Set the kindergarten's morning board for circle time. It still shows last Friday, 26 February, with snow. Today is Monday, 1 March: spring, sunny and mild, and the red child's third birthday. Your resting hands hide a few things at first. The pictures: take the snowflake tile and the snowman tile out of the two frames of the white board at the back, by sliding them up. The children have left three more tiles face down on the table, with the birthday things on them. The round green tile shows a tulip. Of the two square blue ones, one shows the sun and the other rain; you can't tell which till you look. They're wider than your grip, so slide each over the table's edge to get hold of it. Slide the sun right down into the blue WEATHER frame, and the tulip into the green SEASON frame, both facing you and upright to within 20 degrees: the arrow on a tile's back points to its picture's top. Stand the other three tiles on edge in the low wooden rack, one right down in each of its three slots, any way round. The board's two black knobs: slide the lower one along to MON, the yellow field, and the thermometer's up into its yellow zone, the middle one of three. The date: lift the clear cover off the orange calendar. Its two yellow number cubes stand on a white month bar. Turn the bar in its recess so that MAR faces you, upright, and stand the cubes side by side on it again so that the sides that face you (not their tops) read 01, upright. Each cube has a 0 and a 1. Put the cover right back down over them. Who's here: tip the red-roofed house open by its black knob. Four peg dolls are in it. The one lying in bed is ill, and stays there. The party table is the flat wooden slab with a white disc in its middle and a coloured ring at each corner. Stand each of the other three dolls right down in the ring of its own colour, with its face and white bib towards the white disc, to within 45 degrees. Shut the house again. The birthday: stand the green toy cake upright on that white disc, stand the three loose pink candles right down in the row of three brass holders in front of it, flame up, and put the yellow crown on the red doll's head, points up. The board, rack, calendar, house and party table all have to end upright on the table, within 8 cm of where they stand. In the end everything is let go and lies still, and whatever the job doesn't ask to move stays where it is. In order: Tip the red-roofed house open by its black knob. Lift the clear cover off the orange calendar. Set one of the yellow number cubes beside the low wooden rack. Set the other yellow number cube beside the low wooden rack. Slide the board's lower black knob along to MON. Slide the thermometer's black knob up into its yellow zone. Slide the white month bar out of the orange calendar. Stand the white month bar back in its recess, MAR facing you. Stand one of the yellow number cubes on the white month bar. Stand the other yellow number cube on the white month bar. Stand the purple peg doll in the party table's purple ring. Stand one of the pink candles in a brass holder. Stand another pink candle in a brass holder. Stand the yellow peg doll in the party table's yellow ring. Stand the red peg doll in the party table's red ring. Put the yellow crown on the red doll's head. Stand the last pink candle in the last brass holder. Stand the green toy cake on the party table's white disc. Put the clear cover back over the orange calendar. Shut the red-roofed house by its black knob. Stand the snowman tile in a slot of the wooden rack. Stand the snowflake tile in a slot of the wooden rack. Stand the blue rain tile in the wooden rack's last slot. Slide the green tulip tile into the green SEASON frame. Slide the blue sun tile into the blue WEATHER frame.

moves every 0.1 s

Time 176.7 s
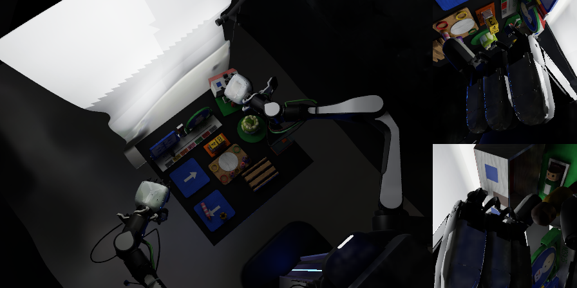C573 R522822395479598500574516434018 L457806290562578491515499599017

R500460487501482505490
R496469481502481504490
R493475477502480504490
R490481474503479502490
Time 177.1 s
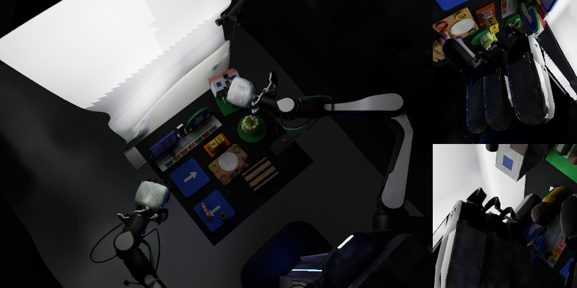C573 R519811387476597496588520457018 L457806290562578491515499599017

R489485472503479501490
R487490470502479501490
R486493468502479501490
R486500467502480500490
